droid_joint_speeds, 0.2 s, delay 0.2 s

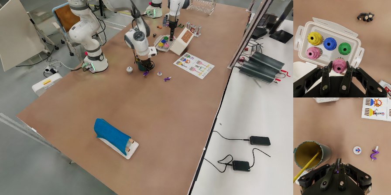R joints 5 7 8 -151 37 157 -108, 416 -405 48, 1 26 -97, 100 -5 0, 7. L joints -29 29 -21 -117 18 142 99, 398 77 52, 0 1 -100, -35 94 1, 52. Camera 861 -1148 858, -32 50 -81, 86 50 -3

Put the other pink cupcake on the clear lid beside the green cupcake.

[0.00, 0.00, 0.00, 0.00, 0.00, 0.00, 0.00, 1.00, -0.01, 0.04, 0.02, 0.00, 0.02, 0.04, -0.02, 0.41]
